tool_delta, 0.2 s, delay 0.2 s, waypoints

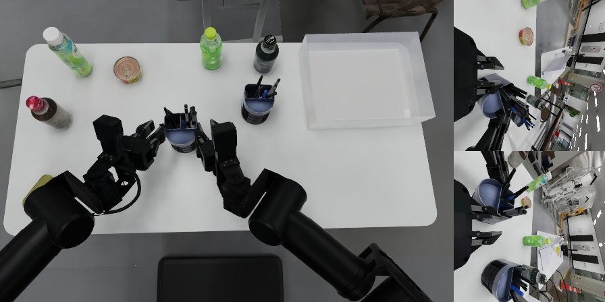R -30 731 224, -31 51 80, 95 13 29, 27. L -158 732 221, 38 52 76, 93 -24 -29, 28. Camera 847, 3 98 22, 100 -3 0

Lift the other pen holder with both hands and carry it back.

R540518549505501499502 L538501548501502498502
